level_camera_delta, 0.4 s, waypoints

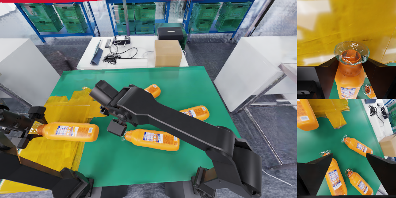R -94 427 261, -19 82 54, 43 -42 80, 86. L -520 556 218, 11 99 11, 3 -11 99, 48. Camera 641, 0 80 59, 100 0 0

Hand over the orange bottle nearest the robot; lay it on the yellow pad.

R500500500500500500499 L446520387490483493456
